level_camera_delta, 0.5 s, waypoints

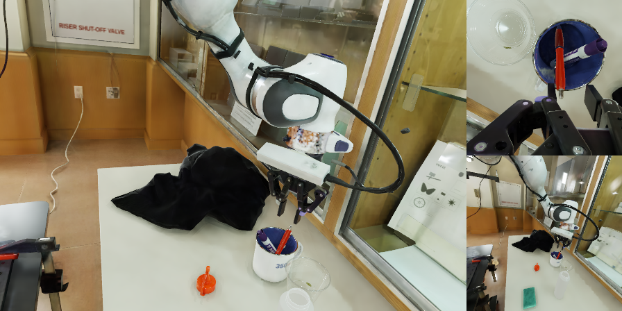R 178 395 590, 0 100 0, -82 0 58, 36. Camera 545, 5 41 91, 99 -12 0

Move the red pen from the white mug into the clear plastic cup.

R510548508500500500501
